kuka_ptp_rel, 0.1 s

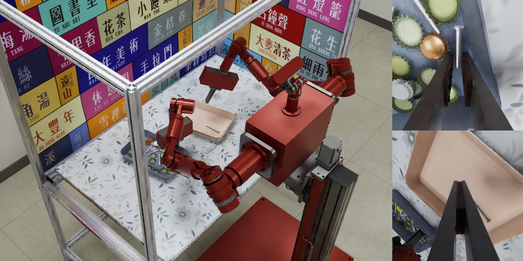R joints 156 -94 -96 -62 22 110 56, 528 -159 116, 23 31 -92, -58 -72 -38, 0. L joints -140 -104 150 -60 -36 98 -49, 468 119 17, 0 -1 -100, -18 -98 1, 9. Camera -656 1207 1759, 47 -51 -71, -74 -68 0

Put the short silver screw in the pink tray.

L: PTP_REL {A1 -0.09, A2 -0.08, A3 -0.16, A4 -0.08, A5 0.52, A6 0.05, A7 0.02}
L: GRIP(0.0)
